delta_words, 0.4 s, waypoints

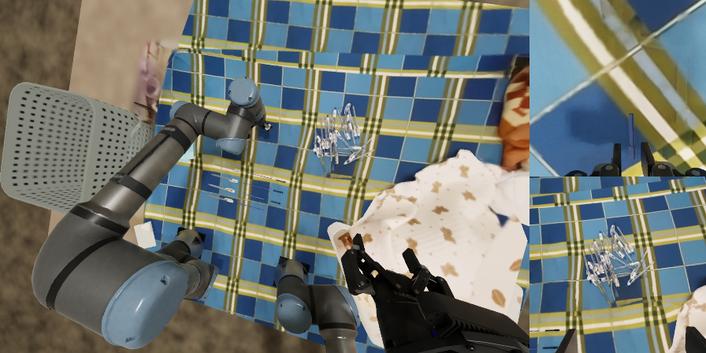R 177 343 -140, 13 86 49, 97 0 -26, 88. L -109 749 191, 0 100 0, -73 0 68, 20. Camera 781, -12 99 -5, 99 12 0

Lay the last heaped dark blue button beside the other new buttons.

R open 1 L left 1 down 18 away 1 tipaway 0 open 1
